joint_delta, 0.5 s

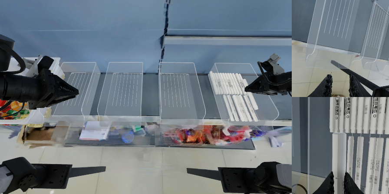R joints -18 91 71 -60 -25 -13, 324 -431 136, 29 34 -89, 0 -93 -36, 12. L joints -31 66 71 -59 12 -55, 234 220 244, 38 -46 -80, 22 -80 56, 22. Camera 46 -13 560, 49 2 -87, 2 -100 -1

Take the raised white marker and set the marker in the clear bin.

R499506501479503498488 L500500500500500500499
